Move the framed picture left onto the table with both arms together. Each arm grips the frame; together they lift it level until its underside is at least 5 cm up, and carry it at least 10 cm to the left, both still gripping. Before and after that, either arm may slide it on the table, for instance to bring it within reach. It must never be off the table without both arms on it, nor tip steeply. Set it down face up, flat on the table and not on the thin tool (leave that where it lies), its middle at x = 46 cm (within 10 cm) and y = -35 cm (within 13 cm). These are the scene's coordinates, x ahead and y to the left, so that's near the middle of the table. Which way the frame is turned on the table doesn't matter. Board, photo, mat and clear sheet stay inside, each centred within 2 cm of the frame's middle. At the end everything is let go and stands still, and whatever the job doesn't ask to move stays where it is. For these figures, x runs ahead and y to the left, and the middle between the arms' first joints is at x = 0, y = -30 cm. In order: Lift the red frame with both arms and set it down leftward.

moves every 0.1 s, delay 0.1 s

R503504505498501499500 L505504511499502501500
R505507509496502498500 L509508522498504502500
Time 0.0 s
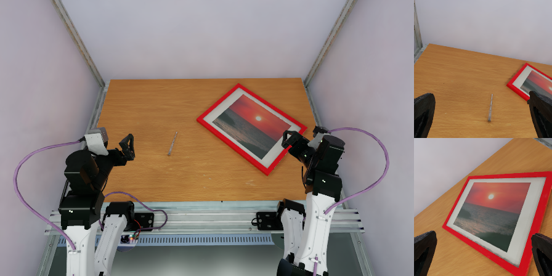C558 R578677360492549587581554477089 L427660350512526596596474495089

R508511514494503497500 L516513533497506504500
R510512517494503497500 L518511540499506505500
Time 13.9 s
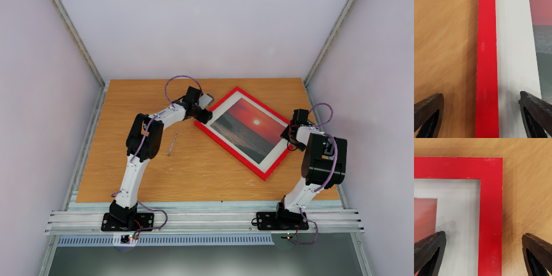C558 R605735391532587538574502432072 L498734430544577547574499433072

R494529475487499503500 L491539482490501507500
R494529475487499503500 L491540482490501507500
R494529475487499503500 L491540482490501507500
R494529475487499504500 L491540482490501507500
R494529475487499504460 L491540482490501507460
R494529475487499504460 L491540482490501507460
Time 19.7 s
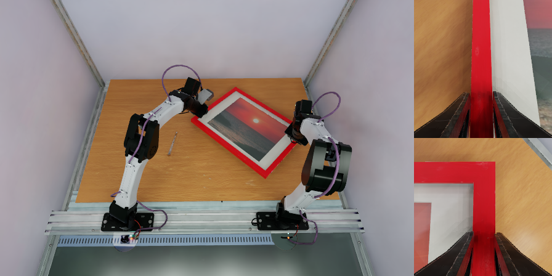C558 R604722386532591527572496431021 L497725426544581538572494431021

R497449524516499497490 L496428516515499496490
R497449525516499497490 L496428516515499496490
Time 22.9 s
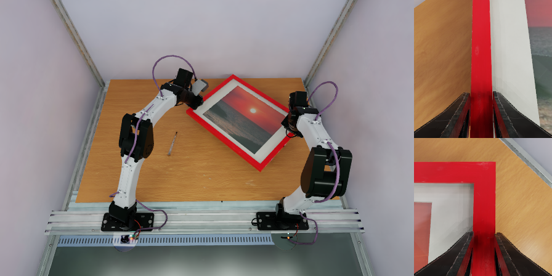C558 R598709391536586536572499430021 L491713432546577544572497430021

R456506512500505502490 L459486520503503500490
R457516510498505502490 L460498519502504500490
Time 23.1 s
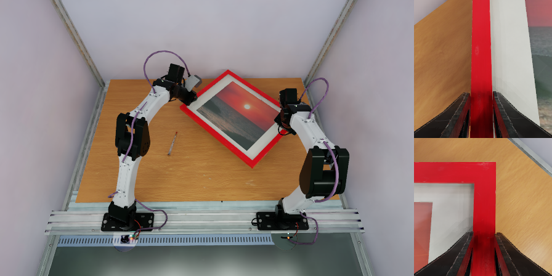C558 R589706394537584539572502430021 L483709436547576545571498430021

R461521507497505502490 L465506517501504500490
R469533504497505502490 L473518514501504500490
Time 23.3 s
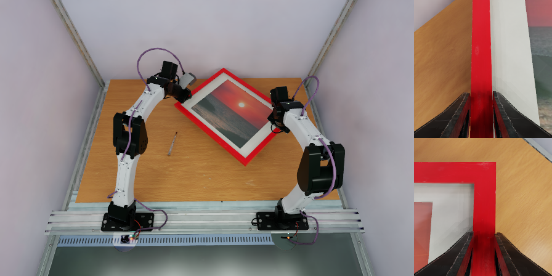C558 R582707395537585539571502429021 L476710439547576545570498429021

R477540504498505502490 L481524512502503500490
R484543505499505501490 L487525511504503500490
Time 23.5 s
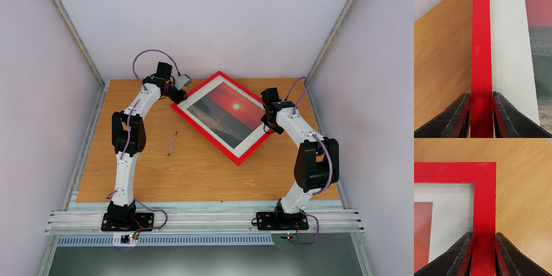C558 R578710396537585537570501429021 L472714440547577543570497428021

R490550505500504501490 L492532510504502499490
R494558504501504501490 L496537510505502500490
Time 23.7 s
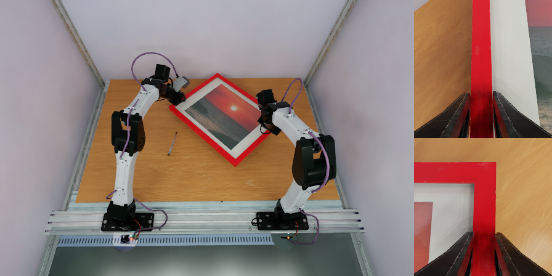C558 R574714396537586535570499429021 L469719440547578541569495428021

R498555502501504501490 L500533509506502500490
R499549501501504501490 L501527508506502500490
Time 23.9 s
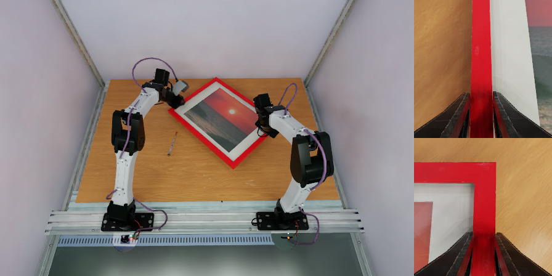C558 R573721395537587534570499429021 L468726440547579540569495428021

R500541501501503501490 L500518508506502500490
R500537501501503501490 L501513509507502500490
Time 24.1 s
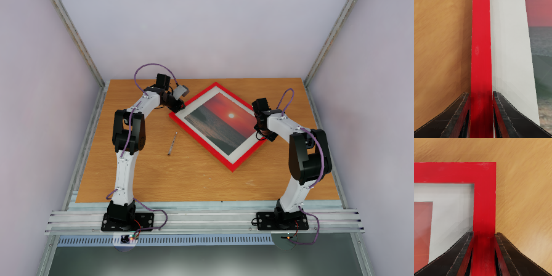C558 R573726395536587533570498429021 L468732439547579539569494428021

R500537499500503501490 L500513508506502500490
R500539496499503501490 L500516505504501500490
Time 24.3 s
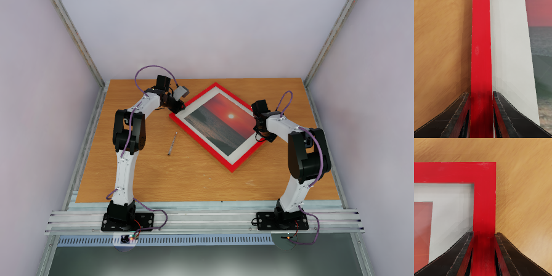C558 R573728396536587534570499428021 L468734440547578540569495428021

R500537493498503501490 L500516503503502501490
R501536490496503501490 L501519501
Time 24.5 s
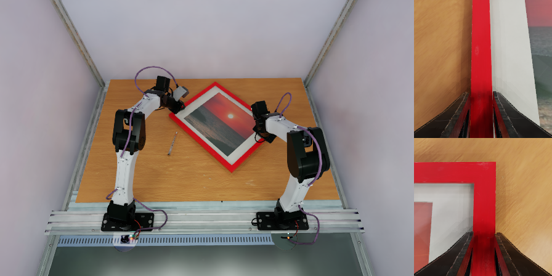C558 R573730397536586536570501428021 L468734441547578542569497428021

R502536488495503500490 L501522499
R502536487494502500490 L501525498
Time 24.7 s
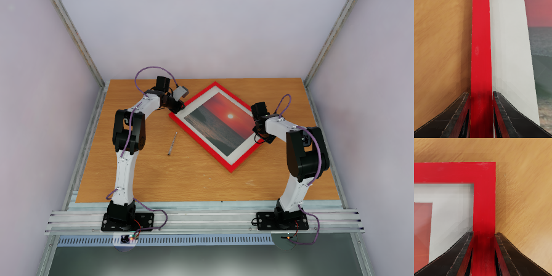C558 R573732397536586536569502428021 L468734441547577543569498428021

R502537486494502500490 L501528496499501500490
R502537484493502500490 L501530495
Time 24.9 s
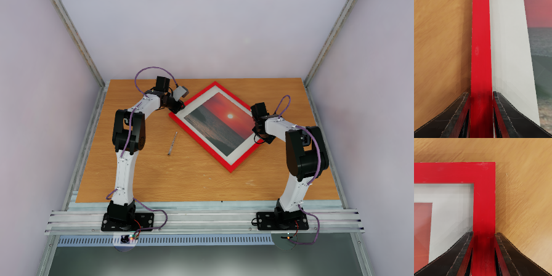C558 R572733397535586537569502428021 L467734442547577544569499428021

R503538483492502500490 L501533493496501501490
R503537482492501499490 L501534492495501501490
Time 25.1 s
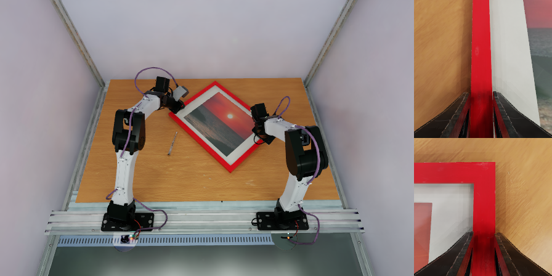C558 R572734397535586537569503428021 L467734443547576545569500428021

R503535481492501499490 L501534491495500501490
R503535481491501499490 L501533491495500501490
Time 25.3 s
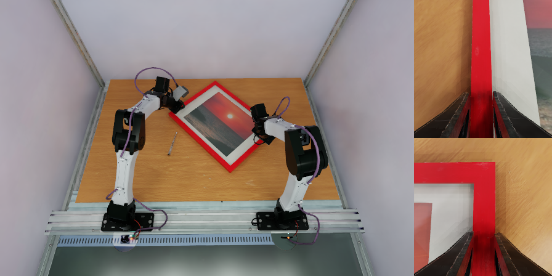C558 R572734398535586537569503427021 L467734443547576545569500428021

R503535481491501499490 L501533491495500501490
R503535481491501499490 L501533491494501500490
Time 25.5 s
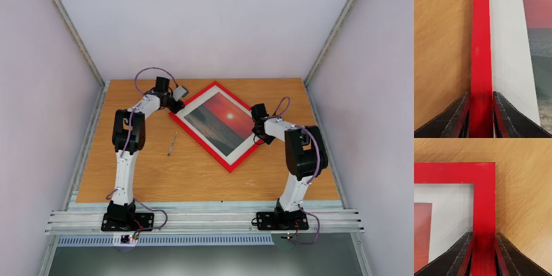C558 R572734398535586537569504427021 L467734443547575545569500428021

R503535481491501499490 L500534491494500500490
R503535481491501499490 L501533491494500501490
R503534481492501499490 L501534491494500501490
R503534481491501499490 L501533491494500501490
R503534481491501499490 L500533491494500500490
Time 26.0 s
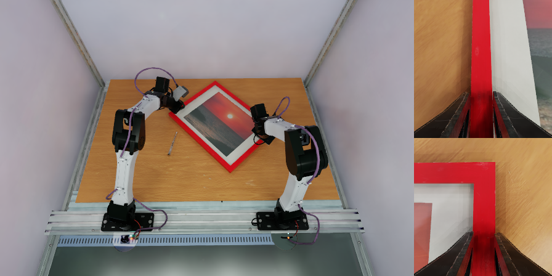C558 R572734398535586537569503427021 L467734443547575545569500428021

R503534481491501500490 L501533491494501500490
R503534482491501500532 L501533491494501501531
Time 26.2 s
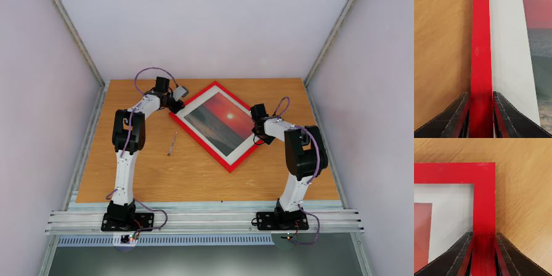C558 R572734398535586538569503427021 L467734443547575545569500428021

R503534481491501500532 L501533491494501501531
R503534481491501500529 L501534491494500501529
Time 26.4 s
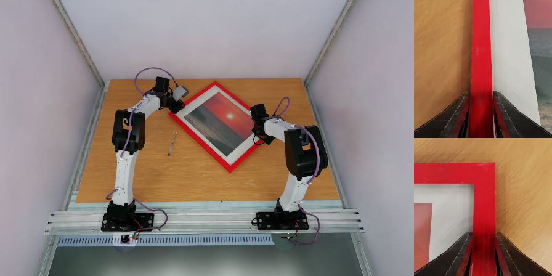C558 R572734398535585539569505427035 L467734443547575547569501428035

R506533476488501498500 L501534486492501501500
R508533473487501497500 L501534485491501501500
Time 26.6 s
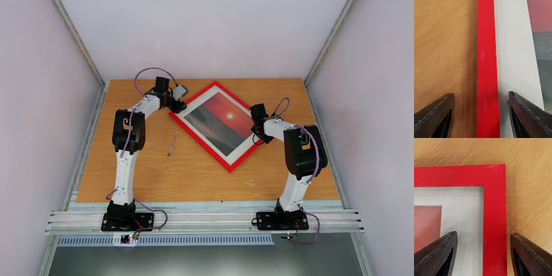C558 R571735400533585541569508428051 L467734444547574548569502428050

R509533472486501497500 L500534485491501501500
R509533471486501496500 L500534485491501501500
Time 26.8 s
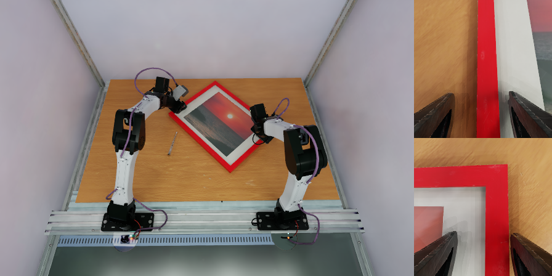C558 R571735400533585542568509428051 L467734445547574548569503428051

R508509476485501496500 L500510487491501501500
R507485482485501496500 L500486489491501501500
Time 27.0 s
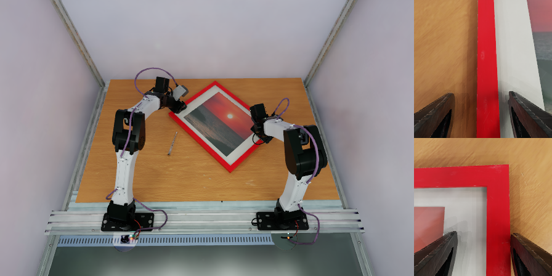C558 R571735401533585542568509428051 L467734445547574548569503428051

R503462478485501496500 L496465485491501501500
R499444474487501496500 L493444484493501500500
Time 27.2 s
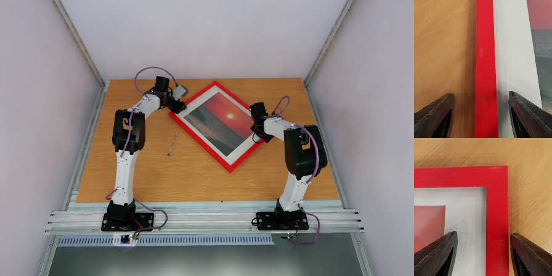C558 R571734400533585540568508428051 L467734444547575546569501428051

R497451463487501496500 L491441482496501499500
R497465456486501496500 L488438481
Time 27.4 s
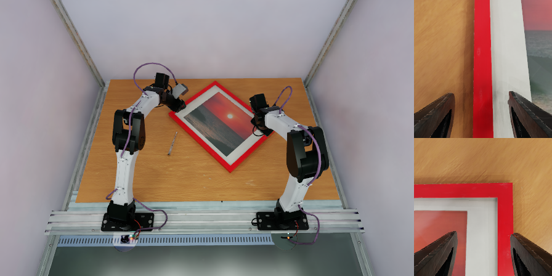C558 R568720403532585542569510428051 L466730442545579541569498428051

R504491459484502495500 L489443487
R510508465484503494500 L493452494504501497500
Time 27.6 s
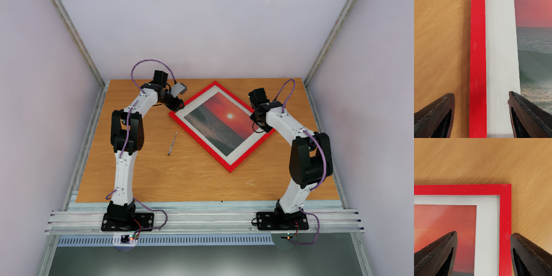C558 R566712401531585544569512429051 L465727439545581539569497428051

R513515472485503494500 L498465498504501497500
R513514477487503494500 L501473499503501497500
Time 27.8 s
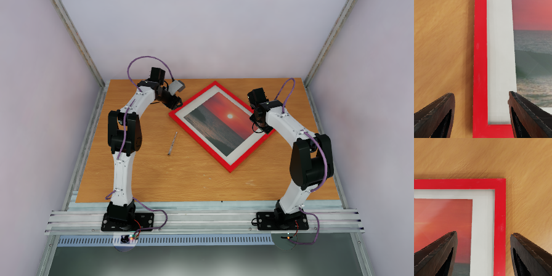C558 R565711398531586541569509429051 L463722438544581540570497428051

R512513480489502494500 L502473500503501497500
R511513482490502495500 L502473500504501497500
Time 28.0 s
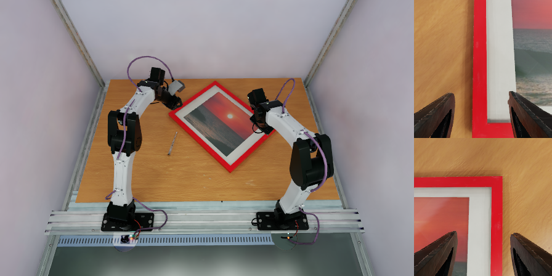C558 R565711397531587539569507428051 L463722438544581539569497428051

R511512483490502495500 L502472501504501497500
R511512483490502495500 L502473501504501496500
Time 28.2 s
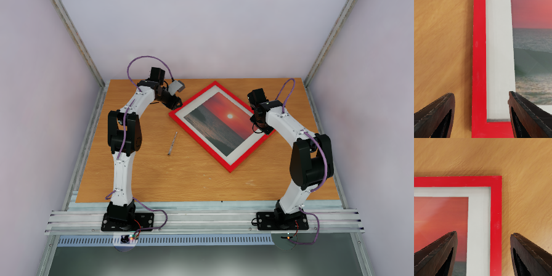C558 R565711397531587539569507428051 L463722438544581539569497428051

R511512483490502495500 L502473501504501496500
R511512483490501495500 L502473502504501496500
R511512483490501495500 L502473502504501497500
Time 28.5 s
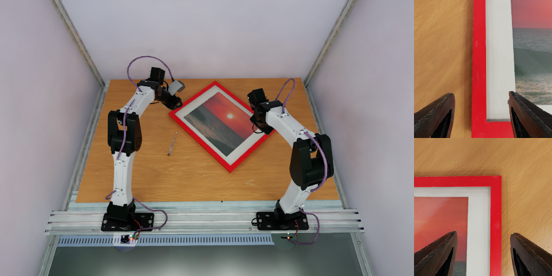C558 R565711396531587538569507428051 L463722438544581539569497428051

R511512485491501495500 L502473502505501496500
R510511486491501495500 L502473502505501496500
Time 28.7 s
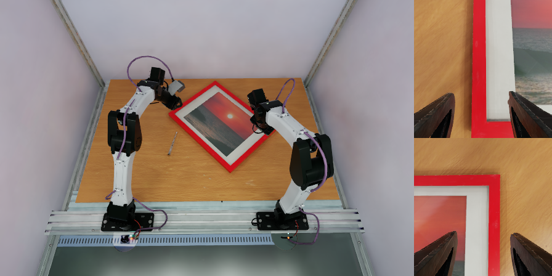C558 R565711396532587537569506428051 L463722437544581539569497428051

R510511486492501495500 L502474502504501497500
R510511486492501495500 L502474502504501497500
R510511487492501495500 L502474502504501496500
R510511487492501495500 L502474502505501496500
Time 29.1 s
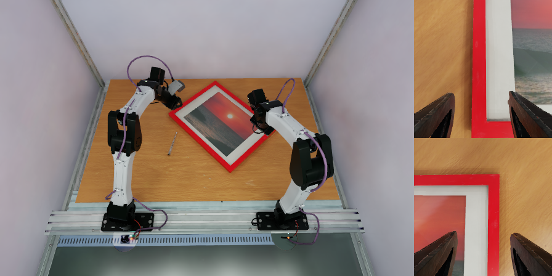C558 R565712396532587537569506428051 L463721438544581539569497428051

R510511487492501495500 L502474501504501496500
R510511487492501495500 L502475501504501496500
R510511487492501495500 L502475501504501497500
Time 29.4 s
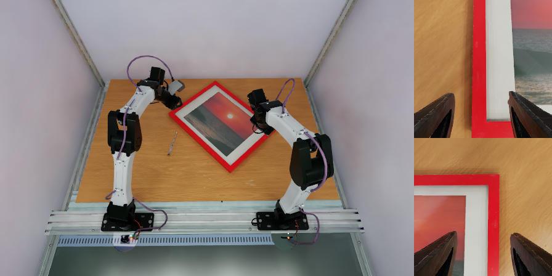C558 R566712396532587537569506428051 L463721438544581539569497428051

R509510488492501495500 L502474501504501497500
R508510490494501496500 L502474501504501496500
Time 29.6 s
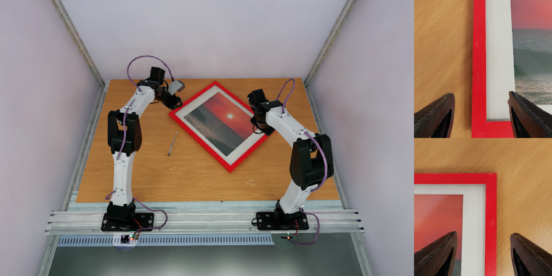C558 R566712394533588535569503427051 L463721438544581539569497428051

R506509493495501497500 L502474502504501496500
R504507496497501498500 L502475502504501496500
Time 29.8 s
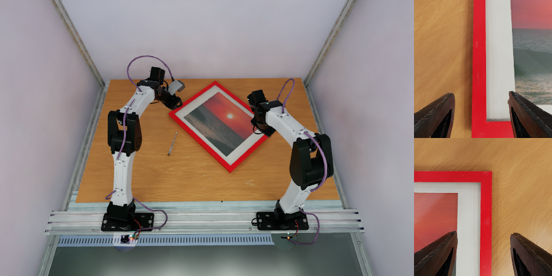C558 R567712393534588533569501427051 L463721438544581539569497428051

R504507496497501498500 L502475501504501496500
R503507497497500498500 L502474502505501497500
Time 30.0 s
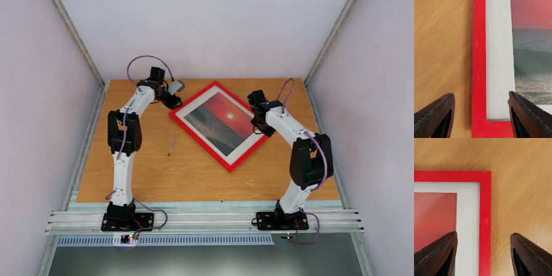C558 R567712393534588533569500427051 L463721438544581539569497428051

R504507497497501498500 L502474502504501496500
R503507497 L502475501504501496500
R503507498 L502475501504501496500
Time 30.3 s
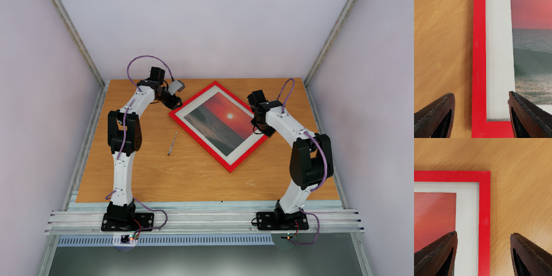C558 R567712393535588533569500427051 L463721438544581539569497428051

R503507498 L502474502504501497500
R503506498 L502474501504501497500
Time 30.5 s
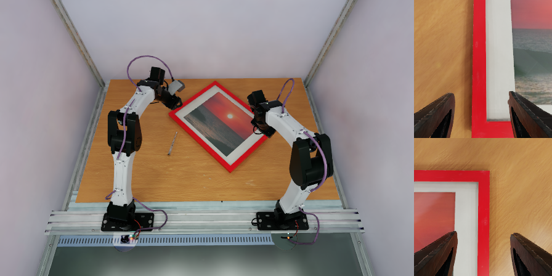C558 R567713393535588532568499427051 L463721438544581539569497428051

R503505498 L502474502504501496500
R503505499 L502475502505501496500
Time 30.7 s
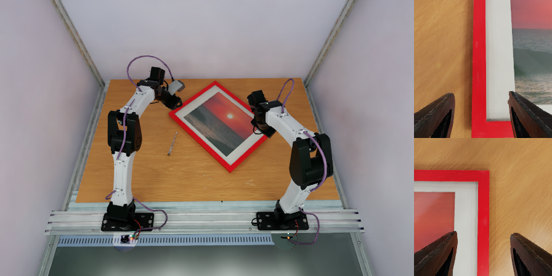C558 R567713393535588532568499427051 L463721437544581539569497428051

R503505499 L502474502505501496500
R503505499 L502475502505501496500
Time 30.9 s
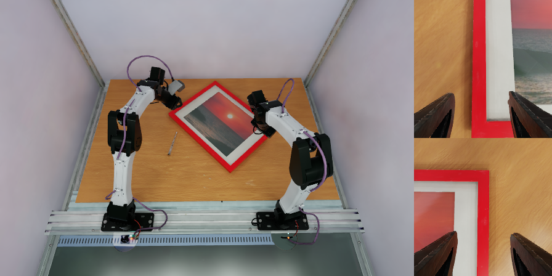C558 R567713393535588532568499427051 L463721437544581539569497428051

R503505499 L502475502505501496500
R502505499 L502475502505501496500
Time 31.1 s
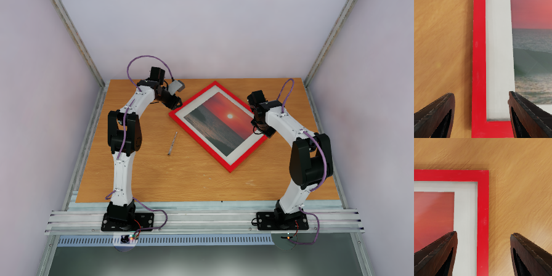C558 R567713393535588532568499427051 L463721437544581539569497428051

done
